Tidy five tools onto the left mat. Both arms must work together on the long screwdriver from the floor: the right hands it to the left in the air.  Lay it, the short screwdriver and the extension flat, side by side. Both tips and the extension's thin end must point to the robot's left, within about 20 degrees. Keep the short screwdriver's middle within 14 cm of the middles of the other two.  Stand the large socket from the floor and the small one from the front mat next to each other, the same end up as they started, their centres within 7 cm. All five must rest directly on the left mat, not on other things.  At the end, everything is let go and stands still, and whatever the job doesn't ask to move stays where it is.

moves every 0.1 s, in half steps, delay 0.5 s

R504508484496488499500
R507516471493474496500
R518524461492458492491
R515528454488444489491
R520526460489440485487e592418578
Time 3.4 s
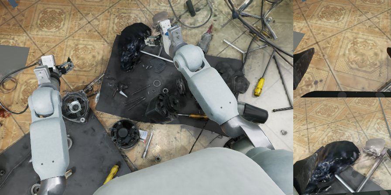C572 R509739402461556574589504545102e581699267 L406745369484558580598501518102e435702220

R519522465490440483492e567414588
R518526467490438481489
R517524471492438482492
R520522476496438481489
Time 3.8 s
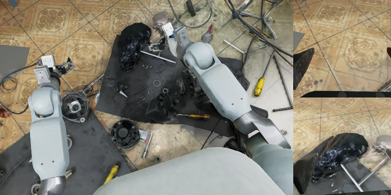C572 R509743395446560559576505564097e591694271 L406745369484558580598501518102e435702220

R520520478496438481492
R518520478499440479489
R513518479501440480493
R514518477502438482490
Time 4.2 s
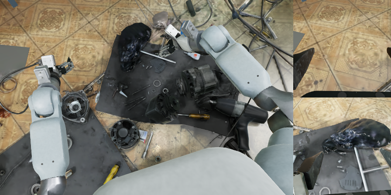C572 R510747386433570526541504591084e602679287 L406745369484558580598501518102e435702220

R516518477502438482493
R518518478507440481489
R514516477509440481492
R512516474510438484490
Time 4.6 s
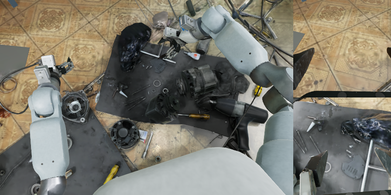C572 R513751380439579495496503600072e595670302 L406745369484558580598501518102e435702220

R511518472512438486493e455470526
R513520470513438487490e474472521
R518520467514436485493
R511520464515436489491
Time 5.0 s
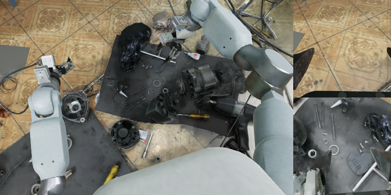C572 R515755374456586474452503588061e582663312 L406745369484558580598501518102e435702220

R508520459516436494494
R511524453515438496493
R515530446515440496500e538476503
R510530443509462498500e538474503
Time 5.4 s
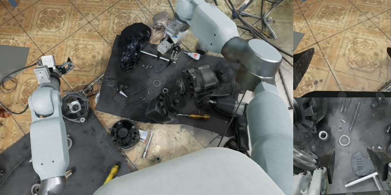C572 R517758368479592467419503559049e575659316 L406745369484558580598501518102e435702220

R517524447505478497500
R513514470502492499500
R504506484
R499502496
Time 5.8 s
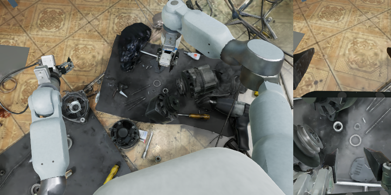C572 R519763360497596473402502519041e578658316 L406745369484558580598501518102e435702220

hold
hold
R503526495
R505552489
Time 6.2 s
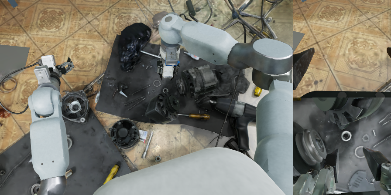C572 R521766352502597477400503505039e583655316 L406745369484558580598501518102e435702220

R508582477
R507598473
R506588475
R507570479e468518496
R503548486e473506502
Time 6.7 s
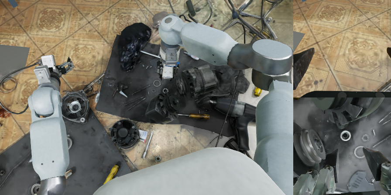C572 R521768353501597477400503505039e583656316 L406745369484558580598501518102e435702220

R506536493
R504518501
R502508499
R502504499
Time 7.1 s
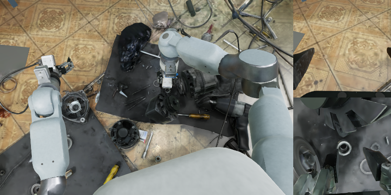C572 R522786348501597477400502505039e577664313 L406745369484558580598501518102e435702220

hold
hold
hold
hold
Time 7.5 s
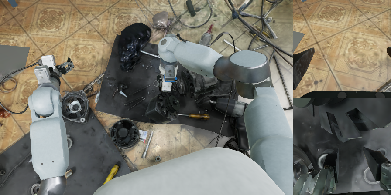C572 R522792347502597477400503505039e574665313 L406745369484558580598501518102e435702220

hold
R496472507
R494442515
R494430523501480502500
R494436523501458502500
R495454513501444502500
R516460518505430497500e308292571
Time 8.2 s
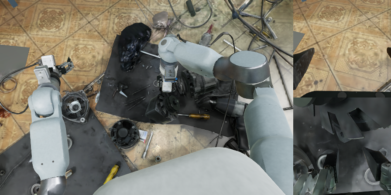C572 R522792346502597476400503505039e574664314 L406745369484558580598501518102e435702220

R543458527507416496500e289314539
R566452541508408492500e331348519
R576442551508402492500e381380506
R565444545506408491500e432414500
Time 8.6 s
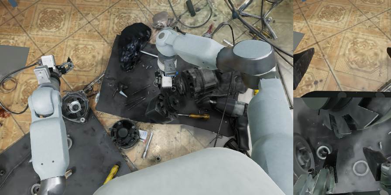C572 R518782347502597476400499491039e572654318 L406745369484558580598501518102e435702220

R533462518503428497500
R505480495500438502500
R504480493499436504500
R505478497500436502500
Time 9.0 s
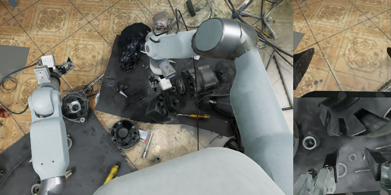C572 R516779346509598481414497448039e549633325 L406745369484558580598501518102e435702220

R507476496498438501500
R505476495498436501500e510466502
R512474495498440501500e528466505
R505474487497448503500
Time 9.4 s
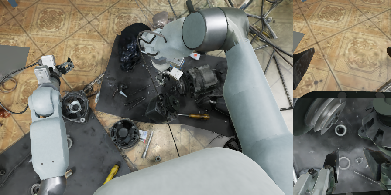C572 R523772350518598491454500411039e540621325 L406745369484558580598501518102e435702220

R510484486498466501500
R517492488498484500500e537492507
R512498495500494500500e539502509
R498500493
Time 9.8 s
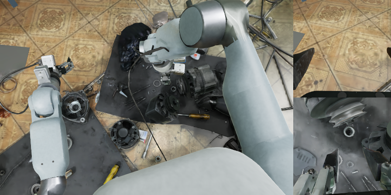C572 R526768350520598500500500400039e538614325 L406745369484558580598501518102e435702220

R493502494
hold
hold
hold
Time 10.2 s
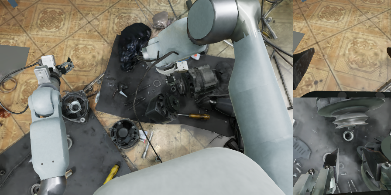C572 R528765349520598503522499402039e541610325 L406745369484558580598501518102e435702220

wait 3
R506526501
R512554503
R522586503e523586506
R525602506e528604503
R521592499
R513572499
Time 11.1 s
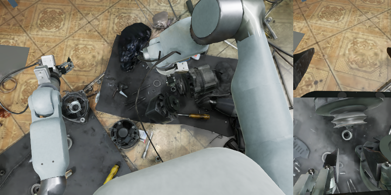C572 R528766348519598503522499402039e544612326 L406745369484558580598501518102e435702220

R509550504
R507540504e516546494
R506520501e519528496
R500508498
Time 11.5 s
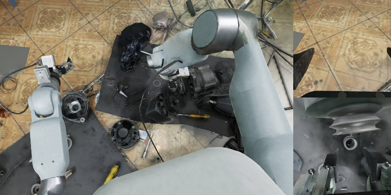C572 R532782349519598503522499402039e547626326 L406745369484558580598501518102e435702220

hold
hold
hold
hold
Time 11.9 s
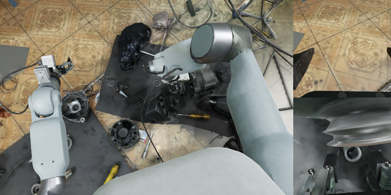C572 R534792349519598503522499403039e548636325 L406745369484558580598501518102e435702220

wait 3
R500500500500500500461
R500500500500500500461
R500500500500500500472
R500500500500500500474
R500500500500500500474
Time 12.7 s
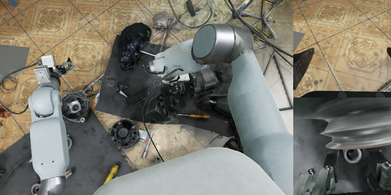C572 R533792349519598503521499402039e549638325 L406745369484558580598501518102e435702220

R500498500500500500474
R487478513
R471456526
R453414540
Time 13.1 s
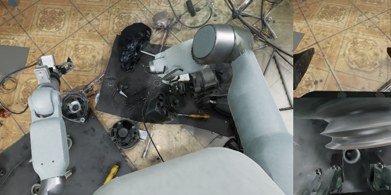C572 R534792349519598503521499402027e549638325 L406745369484558580598501518102e435702220

R445384538e503414511
R445378515501512502490e514412510
R445388489500524502490
R436420460500540500490
R419446445502552500490
R417472435500558502490
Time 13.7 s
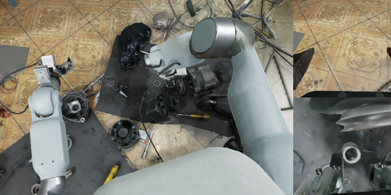C572 R528781353520598502521498402027e548630326 L406745369484558580598501518102e435702220

R425482445500556500490
R440490459503558497490
R447494465503560495490
R449496463501560494490
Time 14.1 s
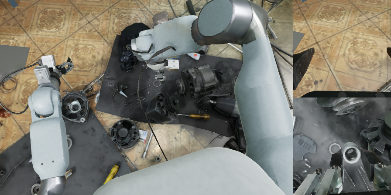C572 R517763349520598498498499400027e547617326 L406745369484558580598501518102e435702220

R448498461499560496490
R441500455497560497490
R441502453498560500490
R443502455500560500490e521526507
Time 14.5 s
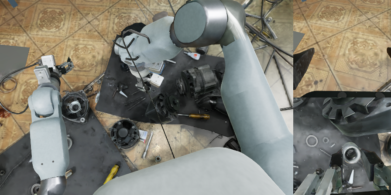C572 R500760336516598489455497411027e535613324 L406745369484558580598501518102e435702220

R448502452499560498490e531532509
R443502447496564501490
R441500447498562501490
R446500450498562500490e539544507
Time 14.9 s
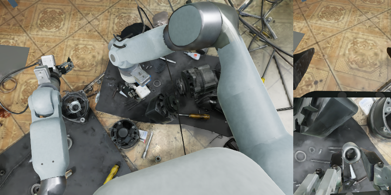C572 R489760328512598482420498440027e533615323 L406745369484558580598501518102e435702220

R447500446496562499490e548558507
R441500438493564502490
R435500437495560503490
R436502439497560503490e522560495
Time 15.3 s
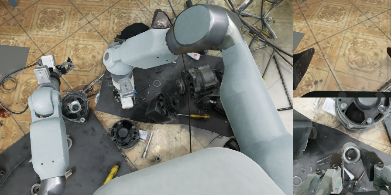C572 R477760319502598478402498482027e537621324 L406745369484558580598501518102e435702220

R435502437498562501490e523574491
R429512427493560502490
R423522426495558503490
R437554437497552503490
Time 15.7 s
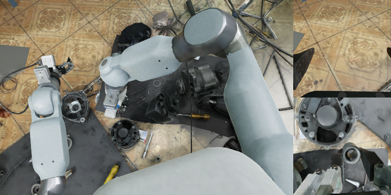C572 R466761311493597479404499528027e542629325 L406745369484558580598501518102e435702220

R450576445495546503490
R479578468496530499490
R491564486498514500490
R498534500
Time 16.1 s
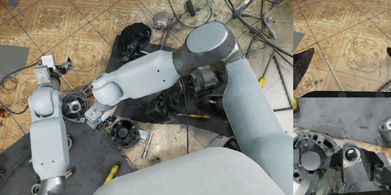C572 R453763301483597484426498567027e544643322 L406745369484558580598501518102e435702220

R500512500
hold
hold
R500528500
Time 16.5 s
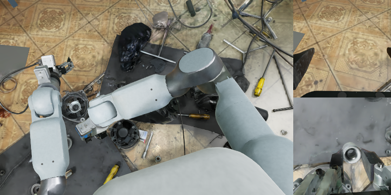C572 R445776292478597488446498584027e541660315 L406745369484558580598501518102e435702220

R500558500
R506564499
R506552501
R501530502
R502516500
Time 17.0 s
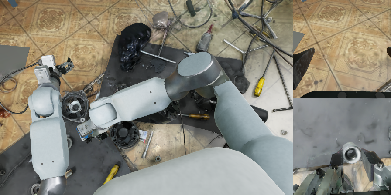C572 R444779292477597488447498585027e541663313 L406745369484558580598501518102e435702220

R500508498500500500514
R500506498500500500513
R500504498500500500511
hold
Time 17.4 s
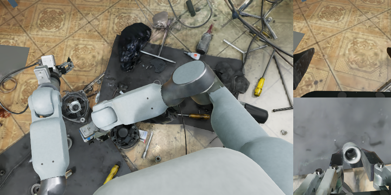C572 R444789292477597488447498585027e538667310 L406745369484558580598501518102e435702220

hold
hold
R508472502
R514442503
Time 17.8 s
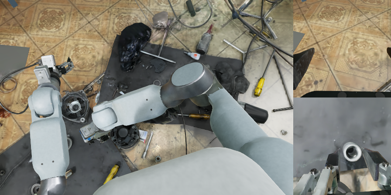C572 R444791292477597488447498585037e538668309 L406745369484558580598501518102e435702220

R520396511500506502500
R522368511500514502500 Le474492496
R540360512497524503500 Le468490494
R570366527502526500500e537330567
R607398536502532500500e586376545 L523504483498504500500
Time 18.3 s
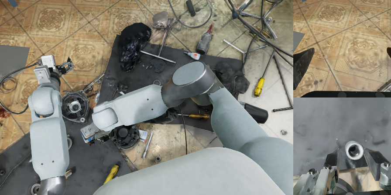C572 R445790292478597488447498585038e538668309 L406745369484558580598501518102e435702220

R618420533501536502500 L542512461496506499500
R634450526500540502500 L571524429490514498495e471494431
R629466519497542503500e638470490 L588530410486522497495e458486420
R629482519497546503500e628470480 L596530400484530500490
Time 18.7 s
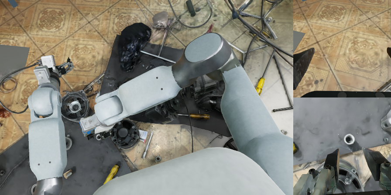C572 R452765294475596489461500592038e548647321 L406745369484558580598502518101e431701218

R632494526498548501500 L607532398482532500492
R632502524498550501500 L605532398479536501489
R628508523497552503500 L606530400477538501492e375428472
R627510518497554503505e608486444 L598530400474540504489e351404503
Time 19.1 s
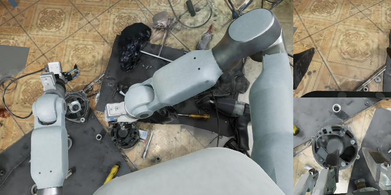C572 R476751302471596498488498599038e571632325 L416747360490561578599501512100e430701211

R627512520499554504505e599484438 L596532400475544508492
R624510524500554502505 L599534398475544508488
R625510526500554502500 L594538393475544510491e404402574
R624510524501554504500 L587536394474544514488e419402596
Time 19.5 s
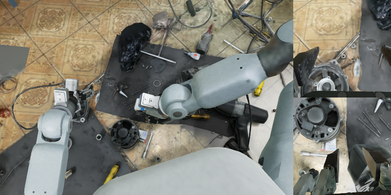C572 R502750309470595508524499597038e597629318 L435753341507571570599501489088e419695199

R626512524501556504500 L584536393475542517491
R626512524500556502500 L584536391477540517488
R625512526500554502500e559494416 L579538387477540517492
R628512531502554500500e551494418 L579538385479538518489e510436644
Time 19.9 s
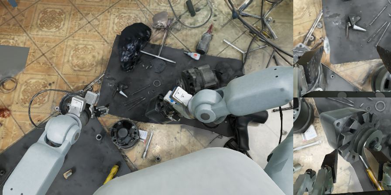C572 R527752315473594520559500581043e618627305 L455758322523581553592501460076e396678205

R628512531504556501500 L575538386481536520493e534448648
R628510531504554501500 L573540384483534521491
R632510532502552500500 L571540385485530519494
R636510535504550501500 L569540385488522518493e585508599
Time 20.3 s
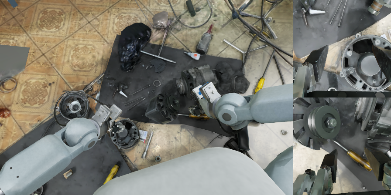C572 R552754320480593530585502552044e632625289 L475763304527590534576501435063e388664226

R635510537504550501500 L565538392490518516500e591518582
R639512536504546499505 L543530416491510510500
R641510540504544499505 L519528437494502507500
R645518537502542499500 L490522463496498507500e525496523
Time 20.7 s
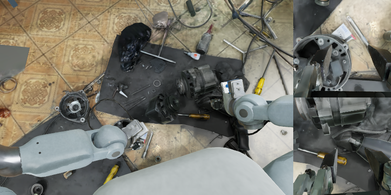C572 R577757326492593537599502516044e640623276 L494768285524595518556502417053e396657254

R647522540504538499500 L482516473495496505500e521474534
R622554533504532499500 L468512494498496508500
R599584524503526497500 L467514492496496507500
R553584509499514496500 L470514489497496505500e514470528
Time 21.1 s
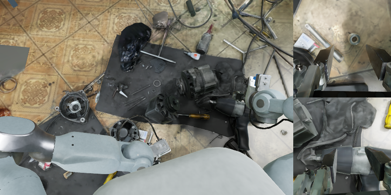C572 R604759332504592539598503482046e643620269 L510772269520597512545502411048e412661268

R531568501499506496500e478544540 L469512491497496505500e520462536
R509538498e491528512 L478508497
R505514497 L488504497
R501500502 L493504496
